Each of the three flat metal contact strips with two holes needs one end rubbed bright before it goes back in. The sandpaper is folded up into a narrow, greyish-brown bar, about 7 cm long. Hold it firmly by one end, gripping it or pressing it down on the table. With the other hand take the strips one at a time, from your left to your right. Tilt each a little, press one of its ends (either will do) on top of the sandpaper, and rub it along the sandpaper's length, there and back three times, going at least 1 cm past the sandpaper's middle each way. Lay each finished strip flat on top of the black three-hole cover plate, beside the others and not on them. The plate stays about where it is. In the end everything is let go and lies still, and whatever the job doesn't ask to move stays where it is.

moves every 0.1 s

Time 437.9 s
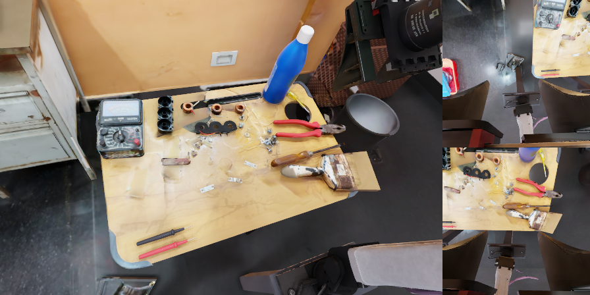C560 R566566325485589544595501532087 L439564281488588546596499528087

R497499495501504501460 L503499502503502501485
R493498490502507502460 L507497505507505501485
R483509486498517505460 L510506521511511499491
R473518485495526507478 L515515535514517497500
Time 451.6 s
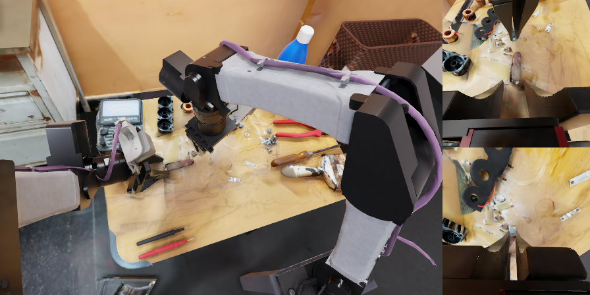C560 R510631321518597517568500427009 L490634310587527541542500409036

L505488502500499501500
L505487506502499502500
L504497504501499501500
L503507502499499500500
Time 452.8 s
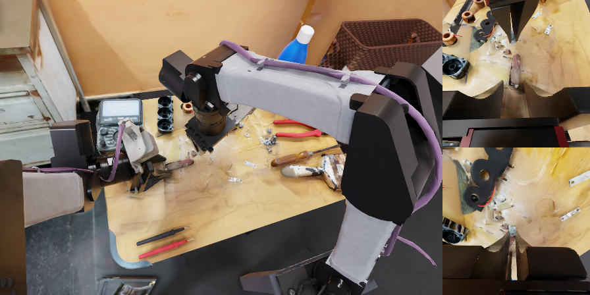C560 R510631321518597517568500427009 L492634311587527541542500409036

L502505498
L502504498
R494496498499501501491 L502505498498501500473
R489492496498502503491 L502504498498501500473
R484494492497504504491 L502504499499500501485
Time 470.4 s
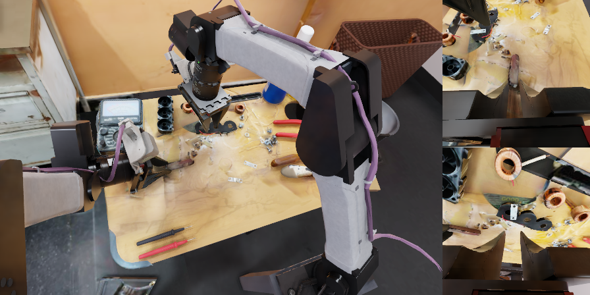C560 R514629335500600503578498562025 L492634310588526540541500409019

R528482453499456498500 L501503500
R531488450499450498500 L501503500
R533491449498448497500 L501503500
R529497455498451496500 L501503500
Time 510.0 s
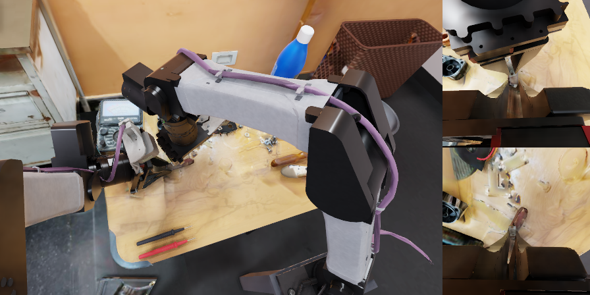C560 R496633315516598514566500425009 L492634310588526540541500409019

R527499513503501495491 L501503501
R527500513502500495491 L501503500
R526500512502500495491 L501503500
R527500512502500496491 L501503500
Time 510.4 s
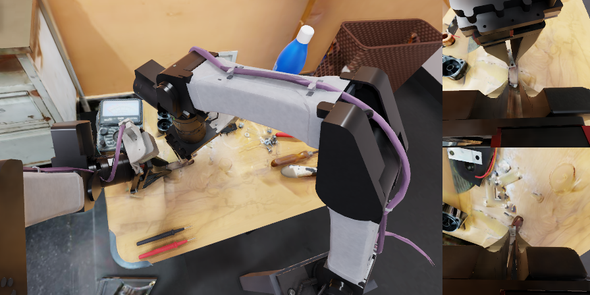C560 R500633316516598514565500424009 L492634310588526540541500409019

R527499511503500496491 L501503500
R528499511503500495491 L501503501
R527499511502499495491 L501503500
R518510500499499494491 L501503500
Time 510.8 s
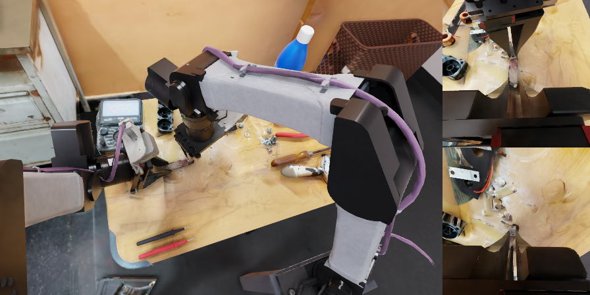C560 R504633318517598514565500424009 L492634310588526540541500409019

R512521490495499493491 L501503501
R510520489495499493491 L501503501
R511520491495500493491 L501503500
R511519491495499493491 L501503500
R511519491496499493491 L501503500
R510519491496499493491 L501503501
R511519491495499493491 L501503500
R511519491495499493491 L501503500
R510519492496499493491 L501503500
R502510493497499498491 L501503501
R494501494498499502491 L501503500
R489502490497499501491 L501503500
R483502486496499501491 L501503500
R479503485496499501491 L501503500
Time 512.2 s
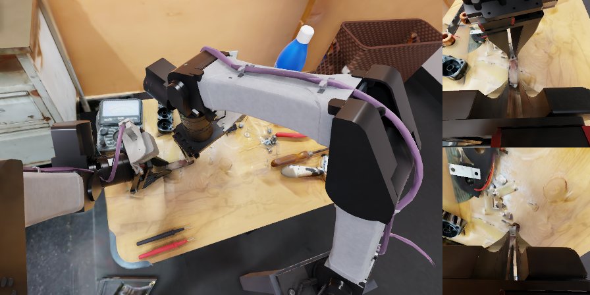C560 R503633318517598514565500424009 L492634310588526540541500409019

R478503486496500501491 L501503500
R480504487497501501491 L501503500
R481504488497501501491 L501503501
R481503488497501501491 L501503500
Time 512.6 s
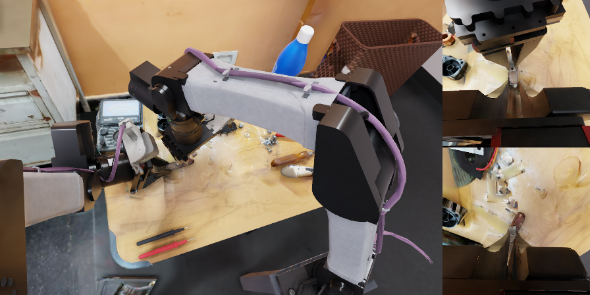C560 R497633315516598514566500425009 L492634310588526540541500409019

R481504488497501500491 L501503500
R495502498499501498491 L501503500
R509500507502501496491 L501503501
R516500511503501496491 L501503500
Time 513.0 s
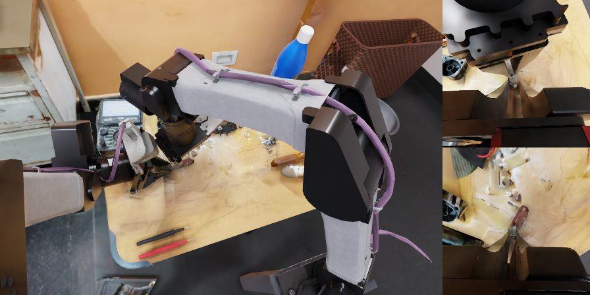C560 R495633314516598514566500425009 L492634310588526540541500409019

R521499512503501496491 L501503500
R525499512503501496491 L501503500
R528499513503501495491 L501503500
R527499512502500495491 L501503500
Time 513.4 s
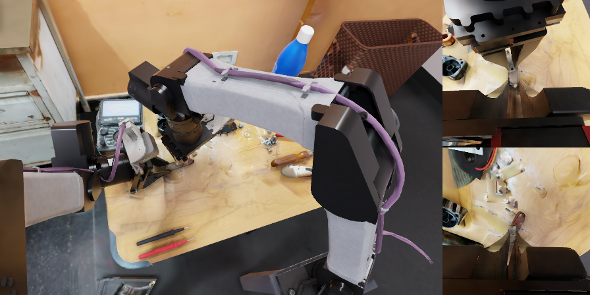C560 R498633316517598514565500424009 L492634310588526540541500409019

R526499512502500495491 L501503501
R526500511502500496491 L501503500
R526499511503500496491 L500503500
R526499511503500496491 L501503500
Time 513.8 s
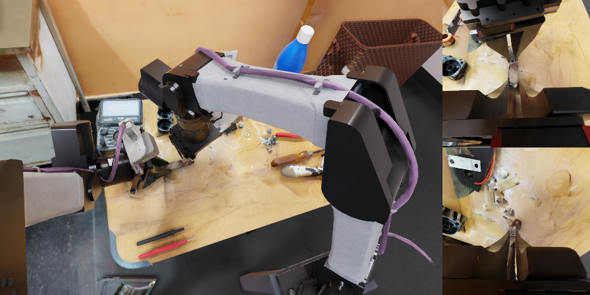C560 R502633317516598514565500424009 L492634310588526539541500409019

R526499511502499495491 L501503501
R511501502499499498491 L500503501
R497503492497498501491 L501503500
R490503489497499501491 L501503501
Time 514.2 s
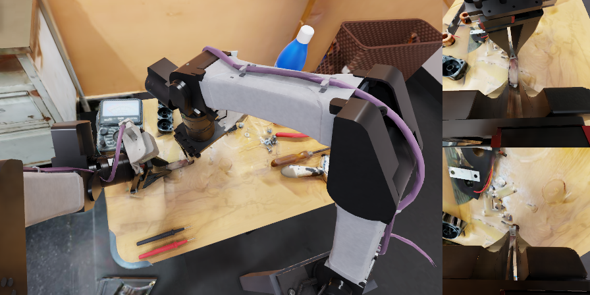C560 R504633318517598514565500424009 L492634310588526539541500409019

R486503487496499501491 L500503501
R481503486496499501491 L501503500
R478503486497500501491 L501503501
R480503487497501501491 L500503501
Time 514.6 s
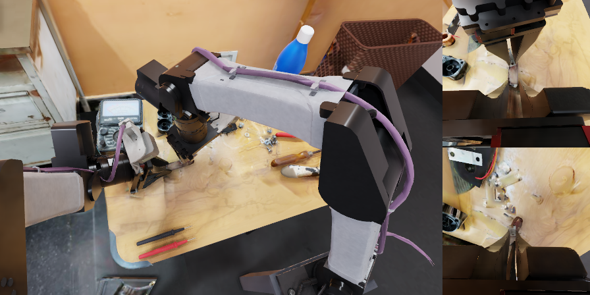C560 R500633316516598514566500425009 L492634310588526539541500409019

R481503488497501500491 L500503500
R482503488497501500491 L501503501
R481503488497501500491 L500503501
R495502498500501499491 L500503501
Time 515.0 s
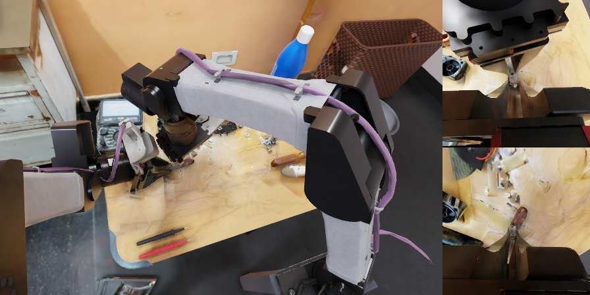C560 R495633314517598514566499425009 L492634310588526539541500409019

R509500508502501497491 L500503501
R517500511503501496491 L501503501
R521499512503501496491 L501503501
R525499513503501496491 L501503500
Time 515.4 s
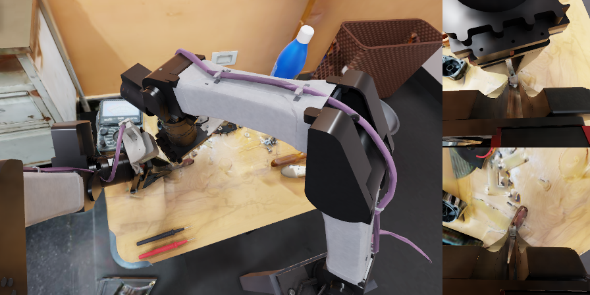C560 R496633314516598514566500425009 L492634310588526539541500409019

R528499514502501495491 L501503500
R527499513502500495491 L501503500
R526499512503500496491 L500503500
R526499511503500496491 L500503500
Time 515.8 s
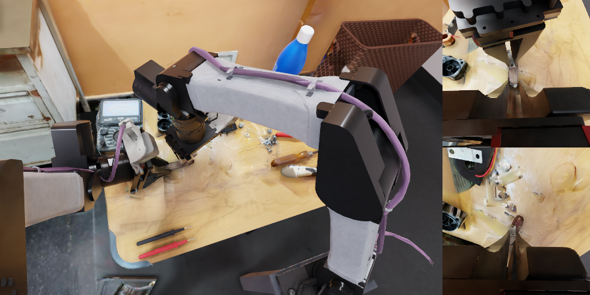C560 R500633316516598514565500424009 L492634310588526539541500409019

R526499511502500495491 L500503501
R526499511502500495491 L501503501
R526499511502499496491 L500503501
R520510500499499494491 L500503501
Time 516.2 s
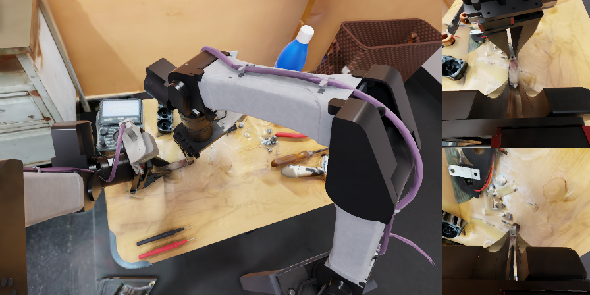C560 R504633318517598514565500424009 L492634310588526539541500409019

R513521490495499493491 L500503501
R510520489495499493491 L501503501
R511519491496499493491 L500503501
R511519491496499493491 L500503501
R512519491496499493491 L500503501
R511519491496499493491 L500503501
R511519491496499493491 L501503501
R512519491496499493491 L500503501
R512519491496499493491 L500503501
R512502498497499495491 L500503501
R513484506499499497491 L500503501
R518469514 L500503501
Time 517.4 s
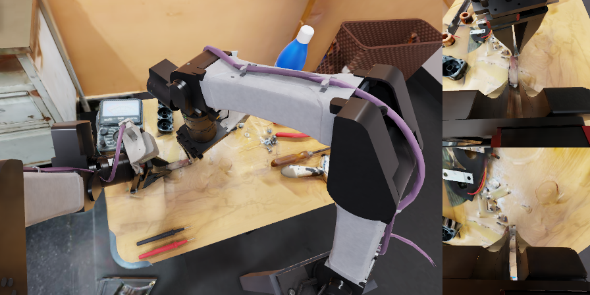C560 R506633317519597512565497424009 L492634310588526539541500409019

R517454524501498500491 L500503501
R518457539502479506491 L501503501
R520466545501459509491 L500503501
R529484546496443508491 L500503501
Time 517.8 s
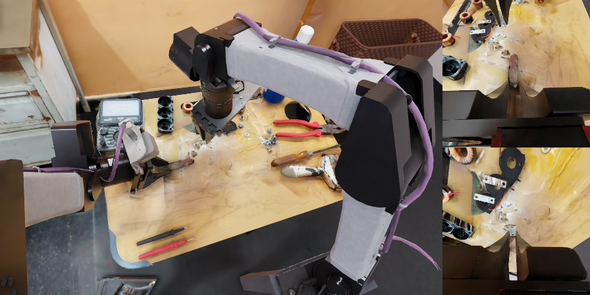C560 R514625328515598513578497437009 L492634310588526539541500409019

R534494544493435505491 L500503501
R536498540491430505491 L500503501
R535502536490428504491 L500503501
R523515522492444504491 L500503501
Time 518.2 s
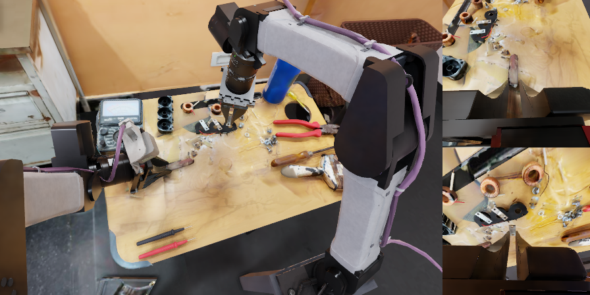C560 R526626341503600509600498492009 L492634310588526539541500409019

R511525511495460504491 L500503501
R502525502496477504491 L500503501
R499523494495486502491 L500503501
R498517493497493500491 L500503501
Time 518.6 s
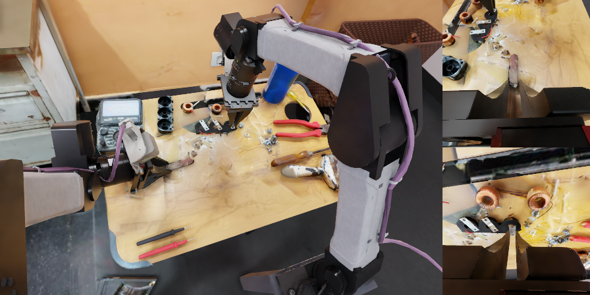C560 R528633344499600507599500516009 L492634310588526539541500409019

R496513495499496500491 L500503501
R496509496 L501503501
R496507495 L500503501
R496507495 L500503501
R497507495 L501503501
R497507495 L500503501
R497507495 L500503501
R497507495 L500503501
R497507495 L500503501
R497507495 L501503501
R497507495 L500503501
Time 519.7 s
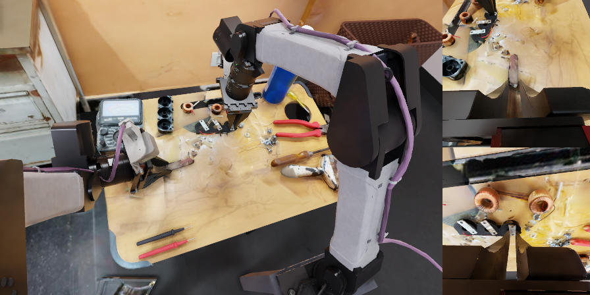C560 R528635343499600507598500517009 L492634310588526539541500409019

R495488498501498501517 L500503501499500501517
R493469501504498503517 L500503501499500501517
R493465502504498503514 L496493500501498501512
R492462505505499504500 L489483502503496502500
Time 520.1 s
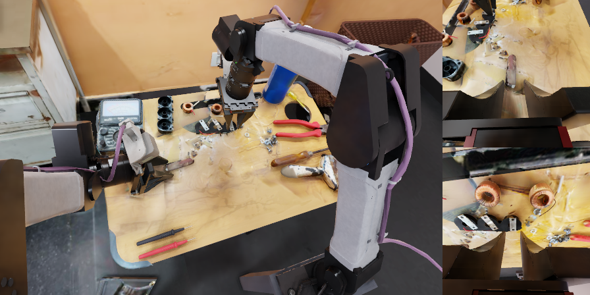C560 R528632342500600506598499518025 L493634309588526538540498408034

R493453506506499504500 L487466502504496503500
R494445504506499504500 L486450503507497503500
R494440505509499505500 L484438502512499502500
R493438505511499506500 L483431502515500501500
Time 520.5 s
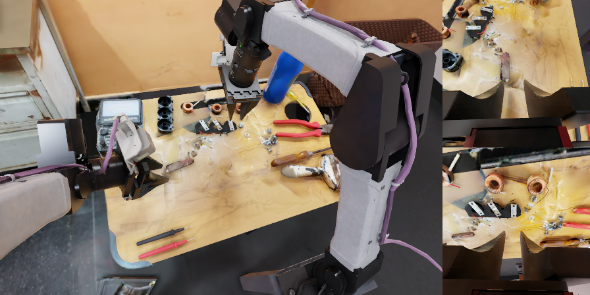C560 R528621343499600507598500518025 L490627304586532539544490411034

R494443503512499505500 L483434504516501501500
R496450502512499505500 L486438505517502501500
R497460502510499504500 L489448507517503500500
R498467501508500503500 L492455509517503500500
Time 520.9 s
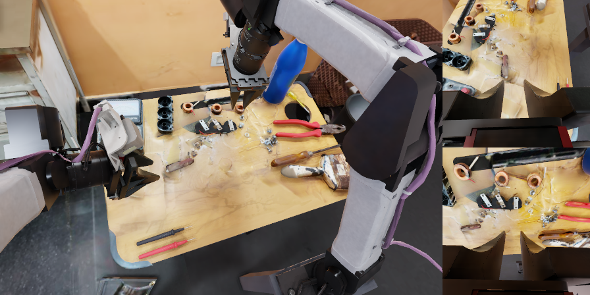C560 R527612343497599514598501519025 L486617301585534540545492411034

R498474501506500502500 L494462510516502499500
R498478500505500502500 L496466510515502499500
R498491500503500501500 L502478507511503497500
R499503500500500499500 L507489503507504496500
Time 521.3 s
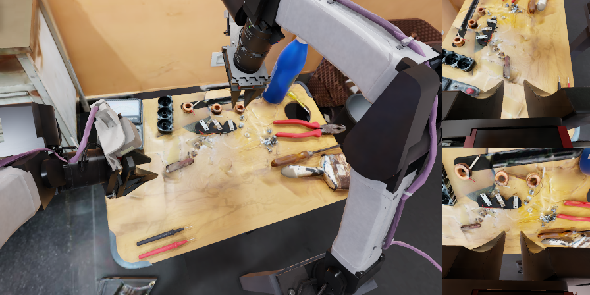C560 R527611343497599515598500519025 L486616302585533541544496410034

R499503499 L506489503506504496500
R499503499 L505489501505503495500
R499503499 L505486501506503496500
R499502499 L505484502506503496500
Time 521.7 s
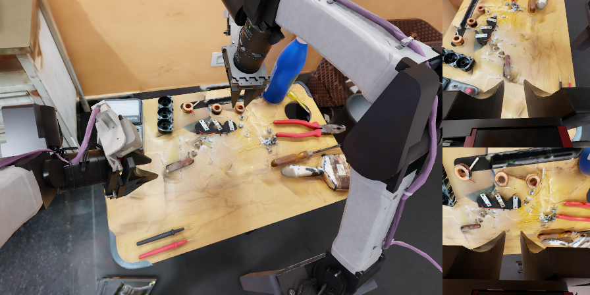C560 R527611343497599515598500519025 L486617302585533540544495410034

R499502499 L504484502507503496500
R499502499 L504484502507503496500
R499502499 L504484502507503496500
R499502499 L504484502506503496500
R499502499 L504484502506503496500
R499502499 L504485503506502496500
R499502499 L503486503506502497500
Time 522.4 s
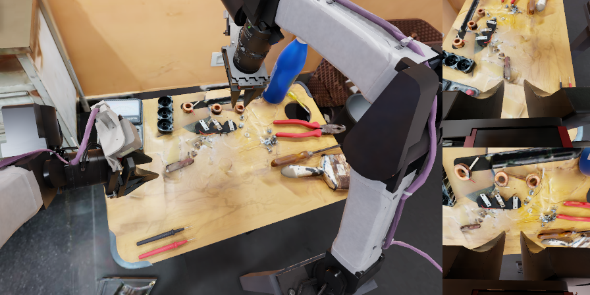C560 R527611343497599515598500519025 L486617302586532540543497410034

R499502499 L503486502505502497500
L503487501504502497500
L503487501504502497500
L503487501504502497500
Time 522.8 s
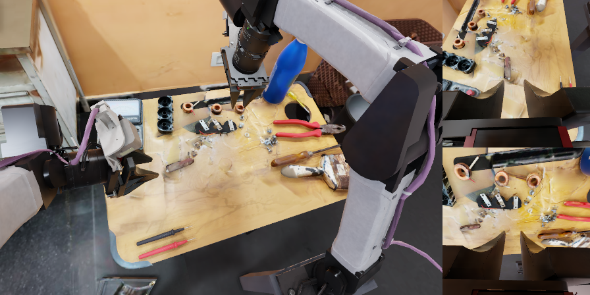C560 R527611343498599515598499520025 L486617302586532540543497410034

L503487501504502497500
L503487502504502497500
L503486502505502497500
L503486502505502497500
L503486502505502497500
L503487502505502497500
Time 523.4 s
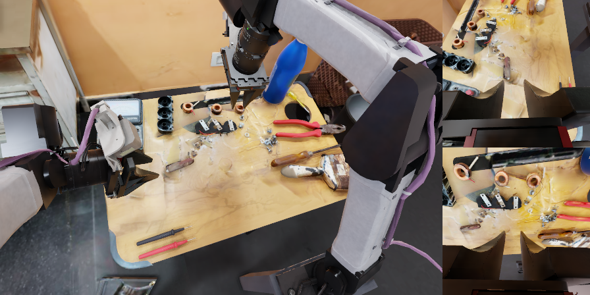C560 R527612343498599514598499519025 L486617302586531540543496410034

L503487502505502497500
L502488502504501498500
L501488502504501498500
L501489502504501498500
L501489502504501498500
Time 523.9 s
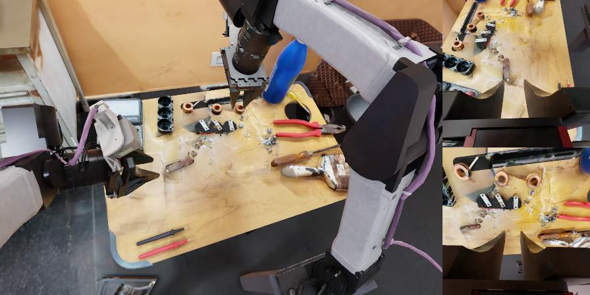C560 R527612343498599514598499519025 L487616302587530539542496409034

L501489503504501499500
L501489503504501499500
L501489503504501499500
L501489503504501499500
L501489503504501499500
L501489503504501499500
L500490503504501499500
L500491503504501499500
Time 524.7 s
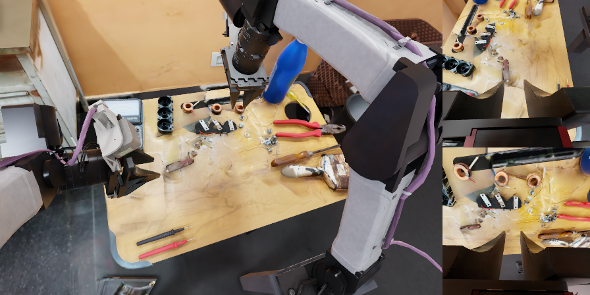C560 R527612343498599514598499519025 L487615302588529539542496409034

L499492503503500500500
